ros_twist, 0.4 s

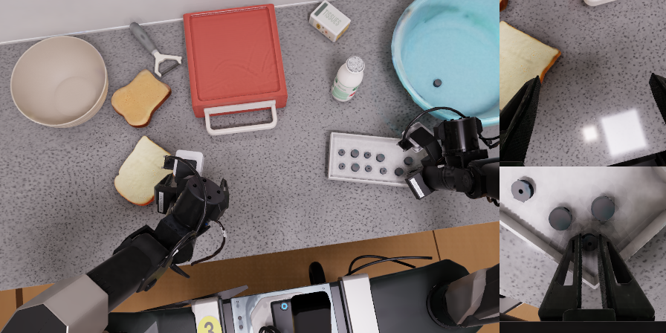R 254 -309 39, 23 12 -96, 43 -90 -1, 12. L 280 126 144, 62 -16 -77, -25 -97 0, 94. Camera 109 54 987, 22 -3 -98, -15 -99 0

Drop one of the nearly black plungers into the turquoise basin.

right_twist: {linear: {x: 0.002, y: 0.000, z: 0.126}, angular: {x: 0.00, y: -0.01, z: 0.00}}
right_gripper: {position: 0.000}
left_twist: {linear: {x: 0.000, y: 0.000, z: 0.000}, angular: {x: 0.00, y: 0.00, z: 0.00}}
left_gripper: {position: 0.095}
